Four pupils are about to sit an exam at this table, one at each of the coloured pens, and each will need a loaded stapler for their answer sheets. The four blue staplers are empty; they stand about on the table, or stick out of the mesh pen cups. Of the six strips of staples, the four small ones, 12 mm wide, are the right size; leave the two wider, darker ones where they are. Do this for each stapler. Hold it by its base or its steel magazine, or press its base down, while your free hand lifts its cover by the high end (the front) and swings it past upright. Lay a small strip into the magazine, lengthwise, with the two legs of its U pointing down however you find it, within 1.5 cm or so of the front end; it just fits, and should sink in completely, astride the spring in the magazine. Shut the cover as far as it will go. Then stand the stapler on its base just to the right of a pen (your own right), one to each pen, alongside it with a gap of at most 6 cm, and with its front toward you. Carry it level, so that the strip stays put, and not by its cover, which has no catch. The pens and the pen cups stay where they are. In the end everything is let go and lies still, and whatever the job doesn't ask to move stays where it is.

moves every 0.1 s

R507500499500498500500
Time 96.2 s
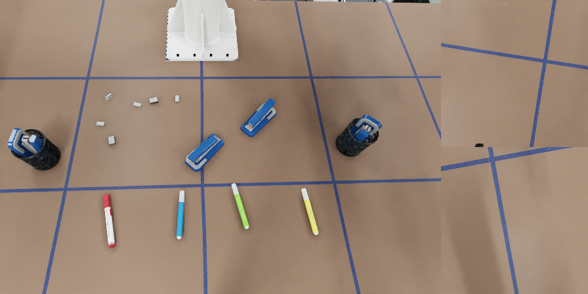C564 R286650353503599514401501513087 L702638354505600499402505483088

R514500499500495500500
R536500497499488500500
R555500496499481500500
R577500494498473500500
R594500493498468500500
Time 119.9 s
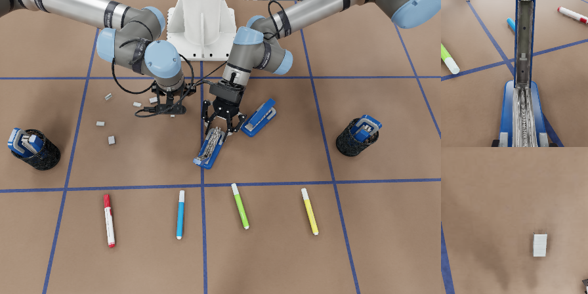C564 R469694387500594534400501498028 L502696350472571435408500539057

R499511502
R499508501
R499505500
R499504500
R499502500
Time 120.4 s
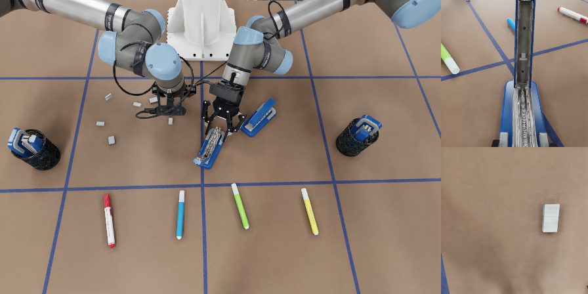C564 R469696388500594534400501498028 L502696350472571435408500539057

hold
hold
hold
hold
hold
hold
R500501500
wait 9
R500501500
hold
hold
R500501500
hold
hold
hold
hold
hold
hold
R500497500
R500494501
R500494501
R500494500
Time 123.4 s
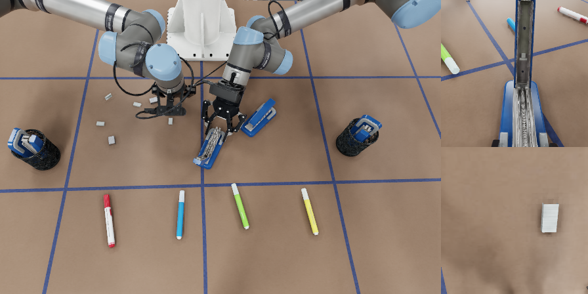C564 R468696388500594534400500499028 L502696350472571435408500539057

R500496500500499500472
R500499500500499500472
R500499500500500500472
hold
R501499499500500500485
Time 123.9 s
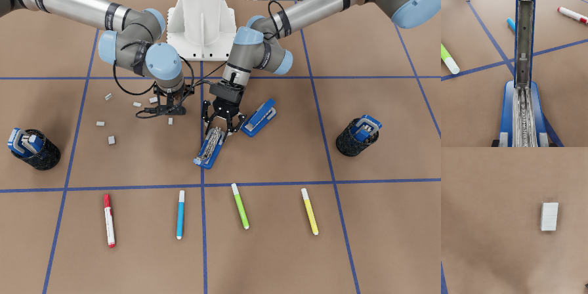C564 R468696388499594534400500498000 L502696350472571435408500539057

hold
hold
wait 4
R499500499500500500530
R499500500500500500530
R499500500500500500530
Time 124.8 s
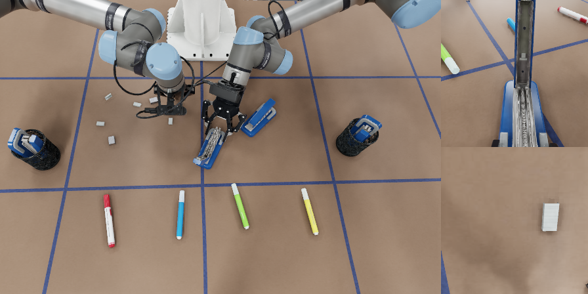C564 R469696388499594534400500498000 L502696350472571435408500539057

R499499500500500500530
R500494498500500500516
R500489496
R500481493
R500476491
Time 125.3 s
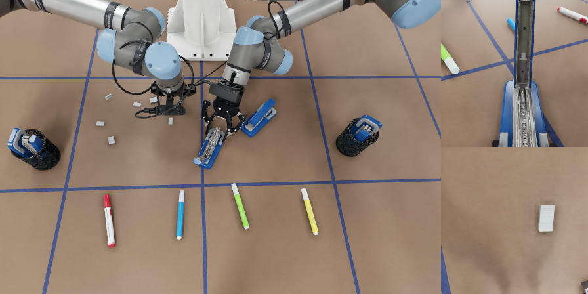C564 R468694387499594534400500498029 L502696350472571435408500539057

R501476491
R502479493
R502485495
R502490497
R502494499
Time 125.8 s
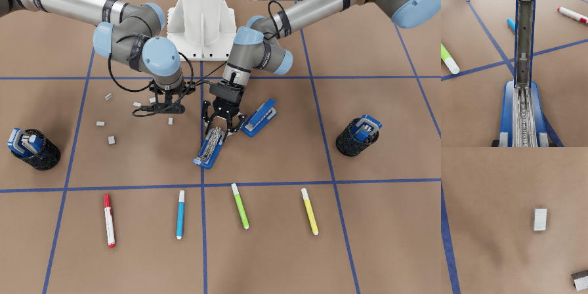C564 R468688385499594534400500498029 L502696350472571435408500539057

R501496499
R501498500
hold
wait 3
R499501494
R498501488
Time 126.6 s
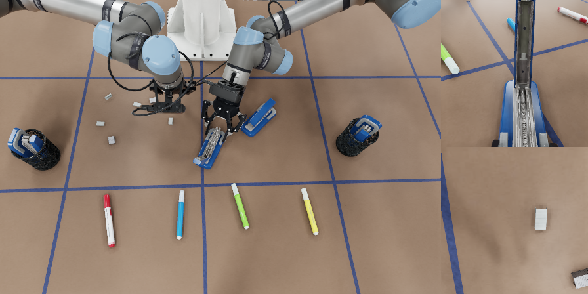C564 R469687384500594534400500498029 L502696350472571435408500539057

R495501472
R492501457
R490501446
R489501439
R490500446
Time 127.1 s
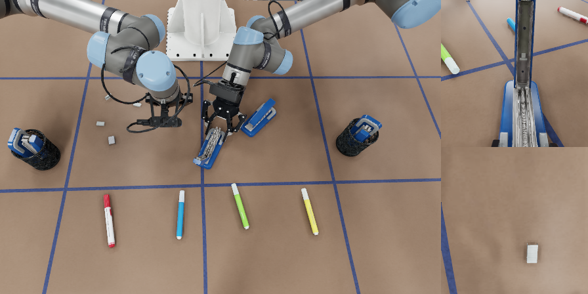C564 R466687372499594534400500498029 L502696350472571435408500539057

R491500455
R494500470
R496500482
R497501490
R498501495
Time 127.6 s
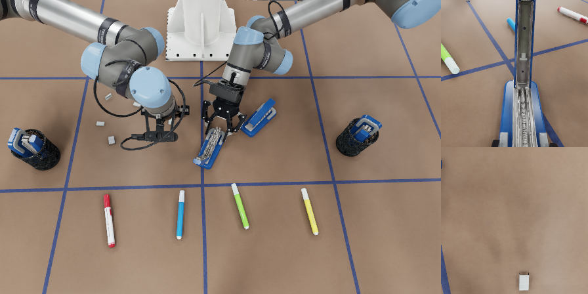C564 R465687363499594534400500498029 L502696350472571435408500539057

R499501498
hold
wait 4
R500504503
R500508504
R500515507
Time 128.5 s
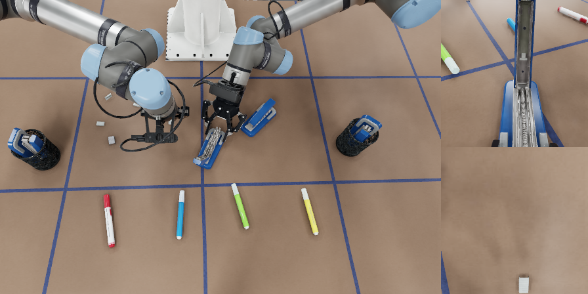C564 R465688363500594534400500498029 L502696350472571435408500539057

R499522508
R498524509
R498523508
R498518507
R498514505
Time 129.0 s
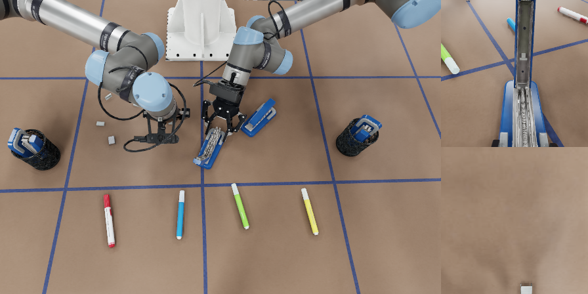C564 R465694365500594534400500498029 L502696350472571435408500539057

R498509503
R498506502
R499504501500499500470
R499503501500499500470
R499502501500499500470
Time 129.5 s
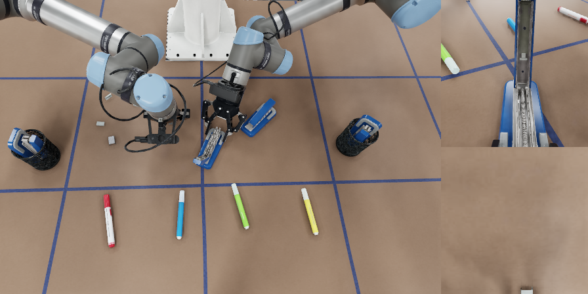C564 R465695366500594534400500498029 L502696350472571435408500539057

hold
R499500500500500500484
R499500500500500500489
R499500500500500500489
R499500500500500500489
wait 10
R500496500
R500493500
R508485497500503498490
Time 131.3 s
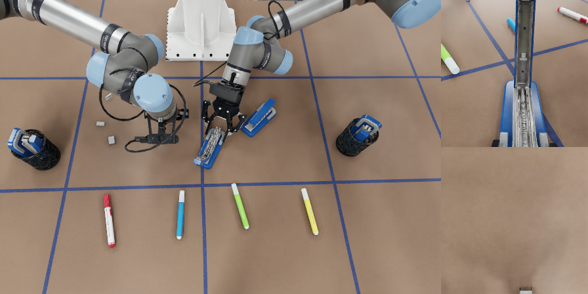C564 R464695366499594534400500497010 L502696350472571435408500539057

R517477493500506496490
R539470484500512491490
R558465476500518486490
R578465468500524481490
R591468463500528477490
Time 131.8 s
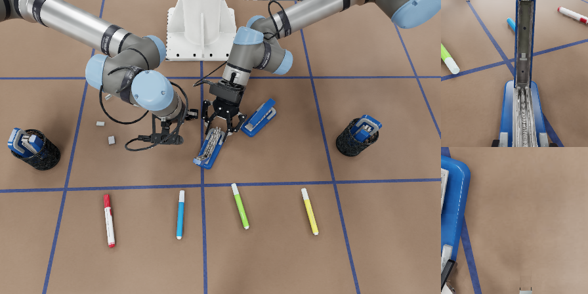C564 R477688361514593533401511511010 L502696350472571435408500539057

R588476464499527478490
R581483467499525480490
R561493475499519485490
R543501482500514489490
R526504488500508493490
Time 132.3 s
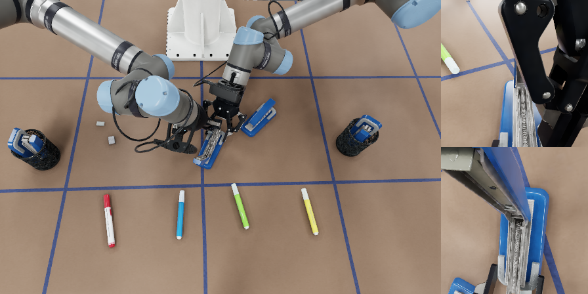C564 R497685353537589526409528532010 L502696350472571435408500539057

R515505494500505496490
R509503497500502498490
R505501499
R504499499
R503498500
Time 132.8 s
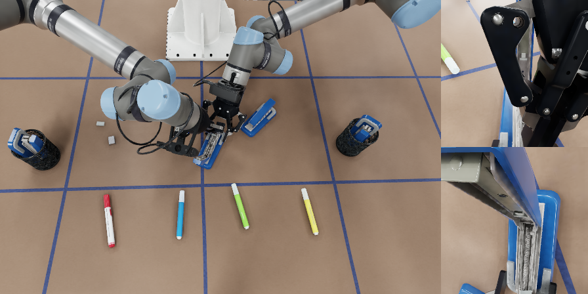C564 R500686351540588525412531535010 L502696350472571435408500539057

R503498500
R502498500
R502498500
R501499500
hold
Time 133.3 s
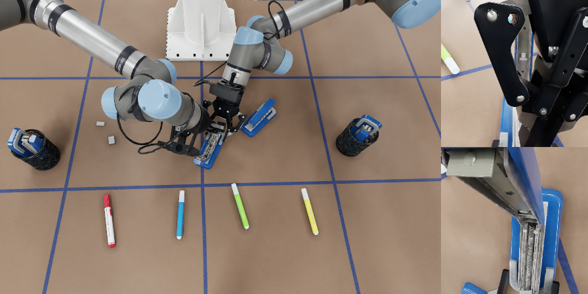C564 R501686351541588525412531535010 L502696350472571435408500539057

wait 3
R499502499
R499503499500501499490
R499504499
R499505499
R499504500
R499504500
R498503501
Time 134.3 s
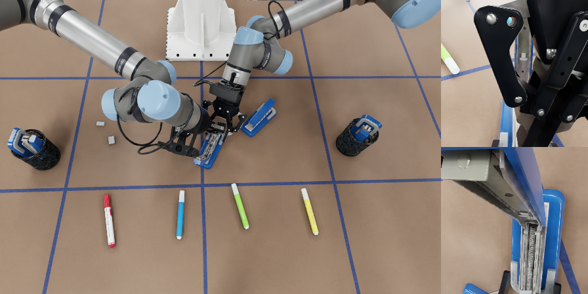C564 R501686351542588524412532536010 L502696350472571435408500539057

R497503501
R497502501
R496502501
R497502500502500506490
R499501500504500512490
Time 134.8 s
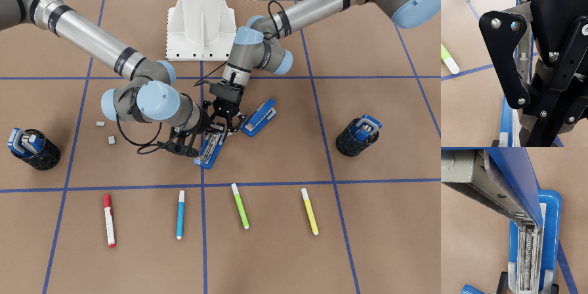C564 R501687351541588525412531536010 L502696350472571435408500539057

R499502500506500517490
R499502500508500520490
R499502499509500522490
R499501499510500523490
R499501499507500518490
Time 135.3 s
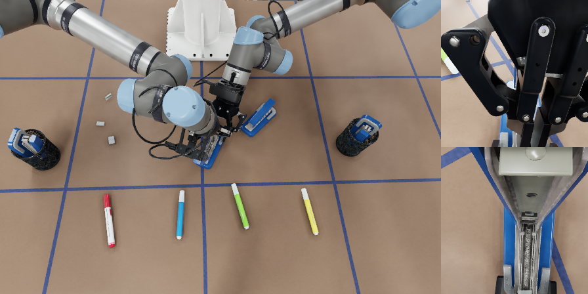C564 R501688351522592532408510537010 L501696350472571435408500539057

R498500499505500512490
R498500499503500507490
R498500499502500503490
R498500499
R498500499
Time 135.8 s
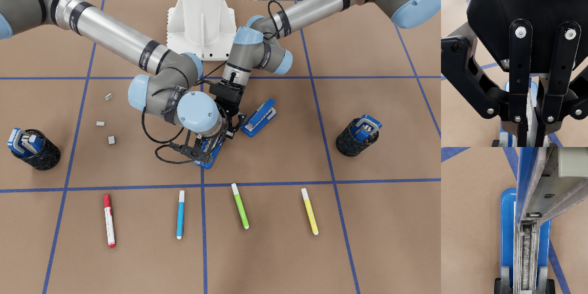C564 R501688351515592535407501537010 L501696350472571435408500539057

R498500499
R498500499
R499500498
R499500499500500501514
R499500499500500501514
R499500499500500501513
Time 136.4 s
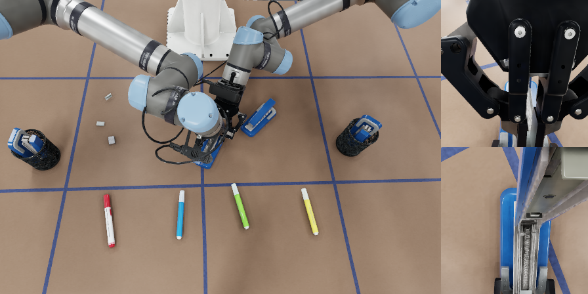C564 R501688351515592535407501537013 L501696350472571435408500539057

R499500499500500501513
R499500499500500500507
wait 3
R500495499
R500491498
R498475494498500501480
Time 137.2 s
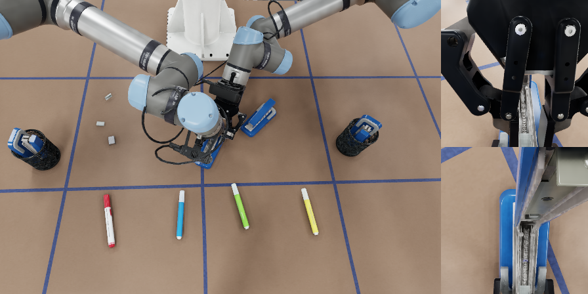C564 R501687351515592535407500537024 L501696350472571435408500539057

R496460491497500501480
R491442478492501503480
R485428466488501505490
R476431446482501507493
R470437430477501509500
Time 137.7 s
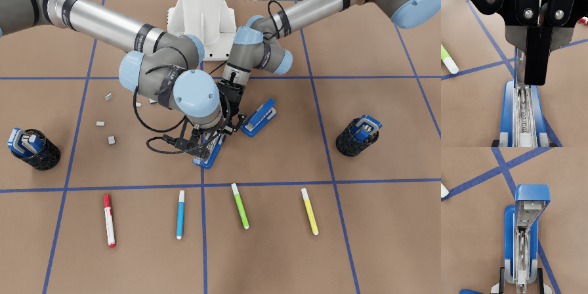C564 R498671343511596526407500538003 L501696350472571435408500539057

R464457414474500511500
R460473403471500512500
R461495404474500511496
R462511408476500510514
R470529425483500507500
